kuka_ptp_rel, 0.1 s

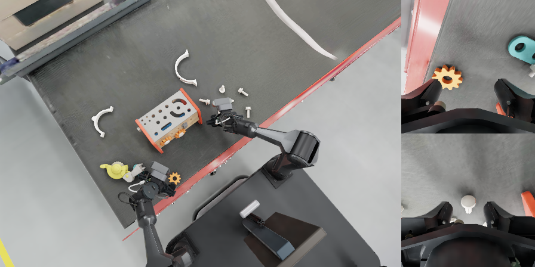R joints 22 94 -54 -27 43 68, 336 -232 47, 35 -20 -92, 51 86 1, 45. L joints -9 89 -54 -20 49 64, 285 156 57, 13 -29 -95, 91 41 0, 71. Camera 165 47 1021, 18 -15 -97, -64 -77 1

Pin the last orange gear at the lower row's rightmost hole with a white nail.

R: PTP_REL {A1 -0.43, A2 1.00, A3 0.23, A4 -0.55, A5 -1.23, A6 0.43}
R: GRIP(46.2)
L: PTP_REL {A1 -1.58, A2 -0.61, A3 1.26, A4 0.14, A5 -1.10, A6 -1.50}
L: GRIP(71.6)
